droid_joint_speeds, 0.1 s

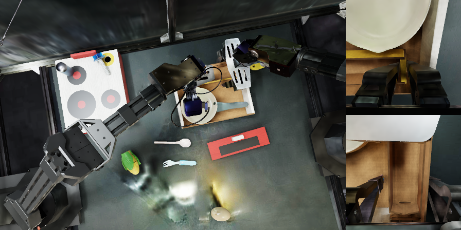R joints -45 22 15 9 46 127, 288 -141 15, 0 17 -98, 100 3 0, 60. L joints 29 50 -38 4 76 117, 289 -13 19, 6 2 -100, 0 100 2, 7. Camera 131 54 767, 7 -2 -100, -19 -98 0

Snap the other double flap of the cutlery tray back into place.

[0.01, -0.04, 0.00, 0.01, 0.00, 0.02, 0.10, -0.02, 0.08, -0.16, 0.00, 0.09, -0.02, 1.00]
